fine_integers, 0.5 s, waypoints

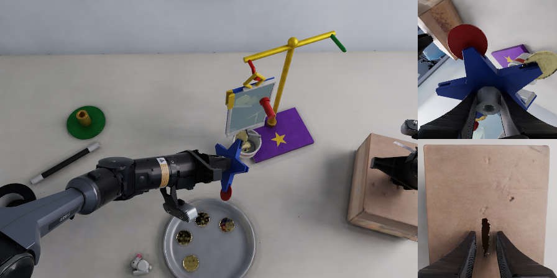R 308 -389 121, 24 -7 -97, -27 -96 0, 22. L 319 -10 159, 37 -79 -49, 47 61 -64, 24. Camera 2 -2 862, 47 2 -88, 2 -100 -1
30765,-38867,12057,30494,-4130,3946,2158,31860,-1038,15904,3648,22826,-11188,2379

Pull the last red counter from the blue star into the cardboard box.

29658,-33248,17211,31846,-1688,4474,2200,30192,-12556,13999,1273,23211,-14409,1170
